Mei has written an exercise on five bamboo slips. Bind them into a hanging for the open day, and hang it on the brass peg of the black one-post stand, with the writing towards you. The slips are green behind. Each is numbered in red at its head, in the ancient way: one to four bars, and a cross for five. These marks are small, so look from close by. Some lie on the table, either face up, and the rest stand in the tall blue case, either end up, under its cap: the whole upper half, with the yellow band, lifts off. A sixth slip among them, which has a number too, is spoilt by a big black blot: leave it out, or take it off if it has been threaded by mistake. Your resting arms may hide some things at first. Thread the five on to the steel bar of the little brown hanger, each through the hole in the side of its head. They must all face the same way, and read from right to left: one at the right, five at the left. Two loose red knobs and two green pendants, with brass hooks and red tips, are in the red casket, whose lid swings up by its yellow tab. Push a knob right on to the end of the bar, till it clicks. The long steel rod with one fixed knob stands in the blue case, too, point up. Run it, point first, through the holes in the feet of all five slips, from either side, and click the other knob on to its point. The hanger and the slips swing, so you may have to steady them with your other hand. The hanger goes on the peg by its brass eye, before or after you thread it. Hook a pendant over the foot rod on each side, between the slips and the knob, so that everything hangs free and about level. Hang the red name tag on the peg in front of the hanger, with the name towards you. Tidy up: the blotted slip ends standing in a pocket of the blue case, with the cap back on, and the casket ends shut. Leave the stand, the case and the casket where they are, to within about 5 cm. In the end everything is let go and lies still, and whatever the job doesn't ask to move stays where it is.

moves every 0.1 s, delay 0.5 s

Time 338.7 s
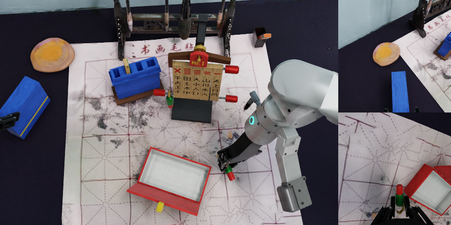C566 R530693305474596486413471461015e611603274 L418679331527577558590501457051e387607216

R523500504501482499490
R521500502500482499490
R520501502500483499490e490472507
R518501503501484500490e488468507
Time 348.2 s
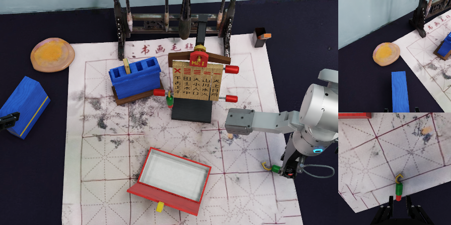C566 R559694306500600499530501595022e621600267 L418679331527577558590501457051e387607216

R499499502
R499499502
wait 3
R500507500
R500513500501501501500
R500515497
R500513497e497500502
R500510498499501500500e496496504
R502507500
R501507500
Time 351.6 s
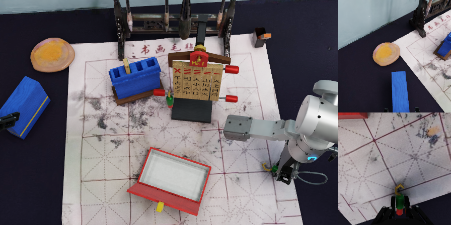C566 R558700305497600500532501595015e621599268 L418679331527577558590501457051e387607216

R494496512506501517490
R494497512506501517490
R494496512506501517490
R494497512505501517490
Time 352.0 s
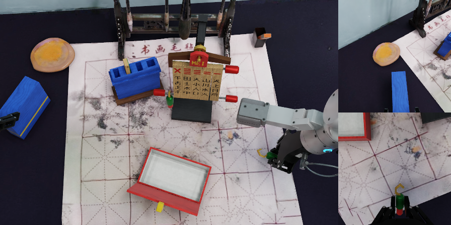C566 R553694311474596508531500595015e628596262 L418679331527577558590501457051e387607216

R494498512505501517490
R494498512505501517490
R493498512505500517490
R493498512506500517490
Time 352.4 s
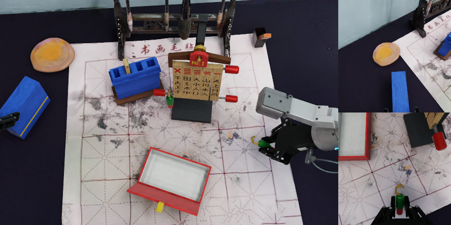C566 R548691317449584517531499595015e633598255 L418679331527577558590501457051e387607216

R492499511505500517490
R491499510505500517490
R490499512505500517490
R490499511505500517490
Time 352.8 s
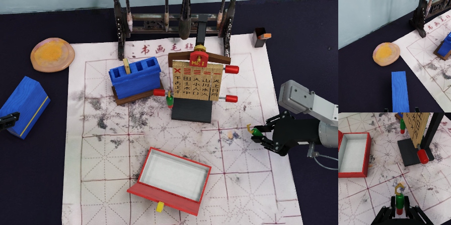C566 R544688322429566523531500595015e634603253 L418679331527577558590501457051e387607216

R490499511505500517490e484530506
R485502509504500513490
R482503508503501509490
R482501504502500507490
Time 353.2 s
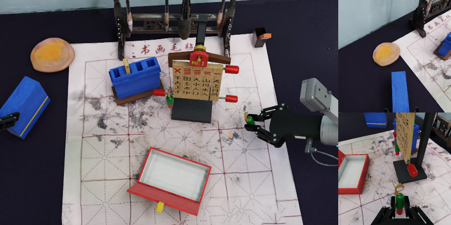C566 R540685328414542528531500595015e631609254 L418679331527577558590501457051e387607216

R485501503500500503490
R488502501
R490500501
R491500501
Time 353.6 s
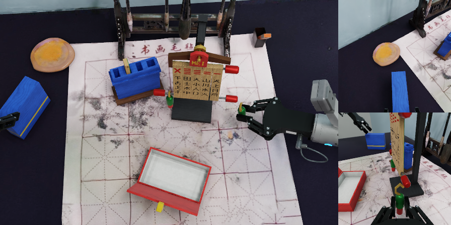C566 R535684332407520531531500595015e625619257 L418679331527577558590501457051e387607216

R491500501
R492500501
R492500501
R494500501
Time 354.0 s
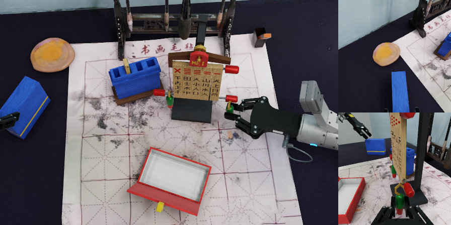C566 R529684333406516531532501595015e622622259 L418679331527577558590501457051e387607216

R497500500
hold
hold
hold
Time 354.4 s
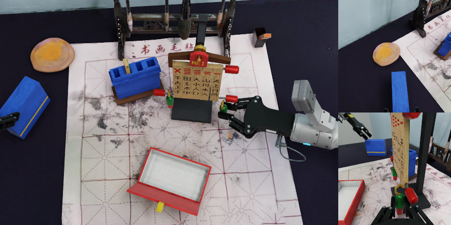C566 R526685334406516531532501595015e620623260 L418679331527577558590501457051e387607216

R501499504
R503499507
R503499508
R502499505
R501501504
R502504504
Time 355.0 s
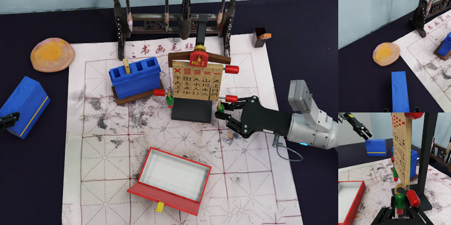C566 R525685334406516531531501595015e620623261 L418679331527577558590501457051e387607216

R502504503
R500503501
hold
hold
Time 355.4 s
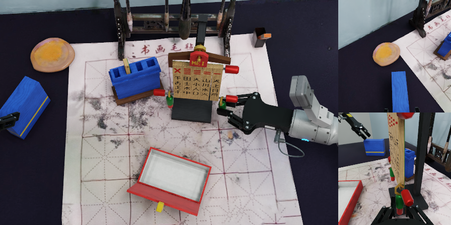C566 R526685336406517531531500595015e619624261 L418679331527577558590501457051e387607216

hold
hold
hold
R500500500500499501514 L503510507501500499500
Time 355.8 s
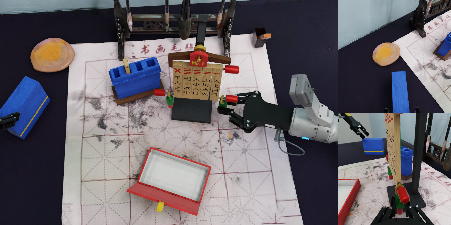C566 R526686337406517531531500595015e618624262 L418679331527577558590501457051e387608216

R500500500500499501512 L506520513
R500500500500500500509 L507524510
L506519506500501499500
R514498493499501500500 L503510503
R528495487498501501500 L501505500
R528497489
R512499485492504503500 L501501500500500500460
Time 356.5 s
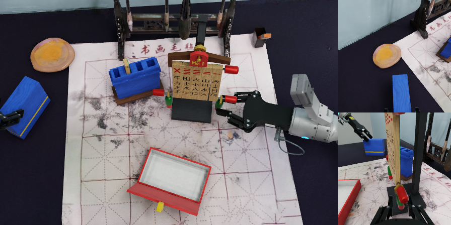C566 R526686337406516530530501595024e618625262 L419683334528576559590501457051e388610218

R499499479486506507500 L502501500500500500460
R495501474485506508500 L502501500500500500462
R495502475485506508500 L502502499500500500465
R494502474485506508475 L502502499500500500465
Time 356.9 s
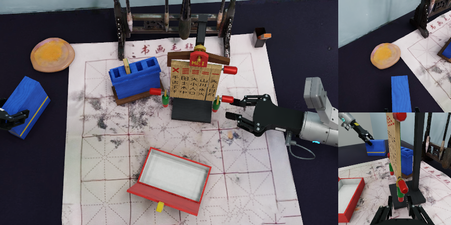C566 R532684334406515530531502595025e622623259 L419686336528575559590501456051e388612220

R495502474485506508475 L502501499500500499465
R494502474484505508486 L502501499
R494502474484506508500 L501502499
R494502474485506508500e508503483
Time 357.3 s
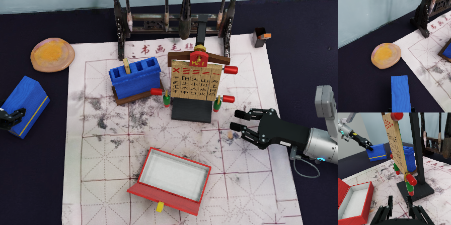C566 R533684327407512536538523590025e627622253 L419686336528575560590501456036e388612220

R494503473485506508500
R493502474484506509500
R491501472484506509500
R491501470485506508500
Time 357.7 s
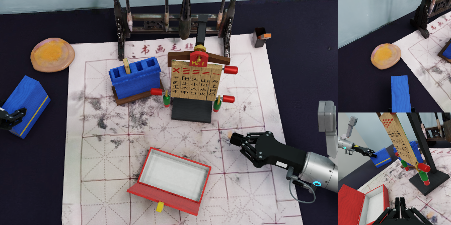C566 R530684317410510542541546578000e631622248 L420686336528575560590501457036e388612220

R490501468485505508500
R489502468484505508500
R489502468484506508500
R488502467485506508500
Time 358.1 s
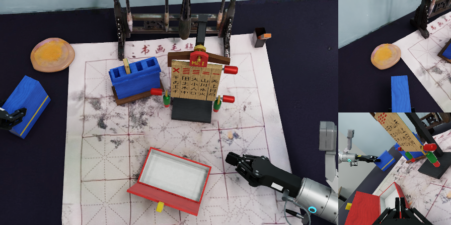C566 R528684307413509548541567562000e634623242 L420686336528575560590501457036e388612220

R487502467485506509500
R484501468484506509500
R482501468484505509500
R478500472485505509500
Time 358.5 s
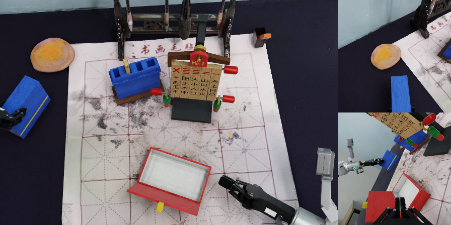C566 R524684295416511553537584541000e635624238 L420686336528575560590501457036e388612220

R477501478486505508500e491520491
R482499485490503505500e493515492
R484499492493502504500
R484499497495502503500
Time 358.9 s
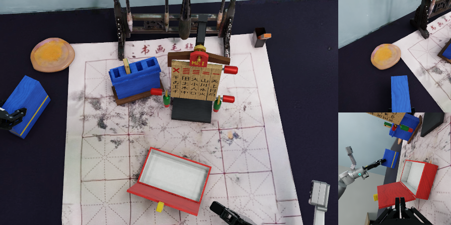C566 R519685283420513559529594518000e635627235 L420686336528575560590501457036e388612220

R484499498496502503500
R487499498496501503500
R489500498497501502500
R491500498498501501500
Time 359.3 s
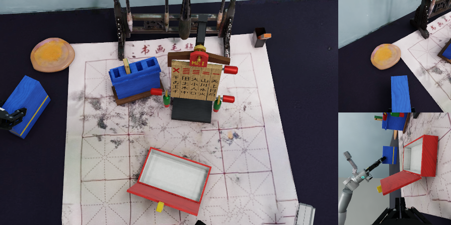C566 R511685276423517561521598500000e632633232 L420687336528575560590501457036e388612220

R492500498497501501500
R492500499497501502500
R492499499498501502500
R495500499
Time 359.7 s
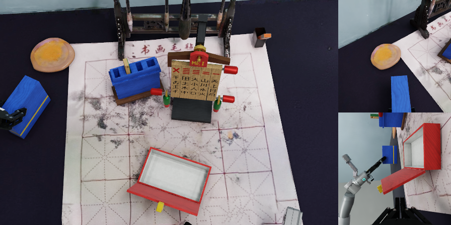C566 R506685275424518562518598493000e629637233 L420687336528575560590501457036e388612220

R497500499
hold
hold
hold
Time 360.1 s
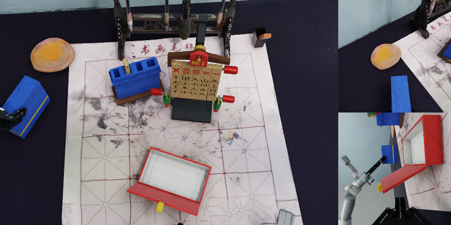C566 R503685274424519563516598490000e627640233 L420687336528575560590501457036e388612220

hold
R504496509 L501485500
R508491519 L503471500500501500490
R508491517 L501471504
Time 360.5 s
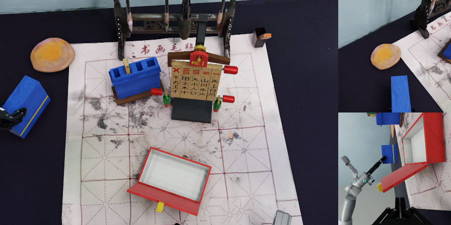C566 R502685274425519563515598489000e626640233 L420687336528575560590501457036e388612220

R506492513499500498500 L508470509503504500490
R505493512497500497500 L517469510503507500490
R505489516498500497500 L522464513504508500490
R505491516498500497500 L523465513504508500490
R506492517498500497500 L524465513504508500490
R506494517497500496500 L524466513504509499490
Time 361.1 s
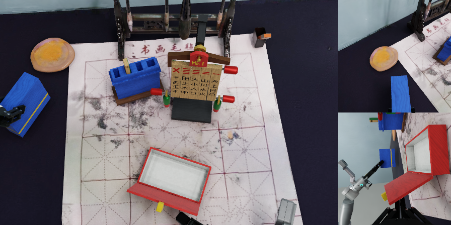C566 R504683279425520563516598488000e628638234 L422680335530576558589499455036e388610220

R506495517497500496500e505494499 L525467513504509499490
R506496517498500496500e504496498 L525469514503509500490
R507499516497500496500 L526470513503510500490
R506501516496500496500 L527472514503510500490
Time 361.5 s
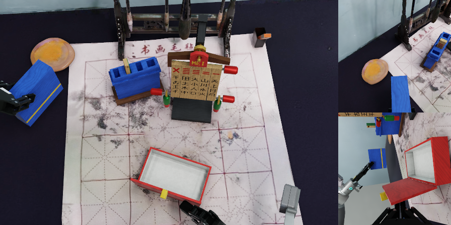C566 R506681284426527561521596483000e630634236 L431670338537575555583500445036e389609223

R506501518497500495500 L528475514502511501490
R506503517498500495500 L530476513502511501490
R506505516498500496500e499503498 L531479514502512501490
R505508515497500496500e497506496 L532482514502512501490
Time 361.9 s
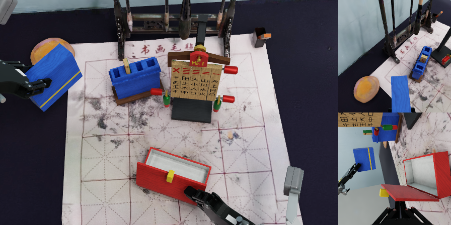C566 R508680291428535560527594478000e631632237 L442660341545573550574500433036e391609230

R505509513496501496500 L530484514502511501490
R504511511496500496500 L530488514501512501490
R503512511497500496500 L531491515500513502490
R503511510498500496500e495509499 L528493513501511502490
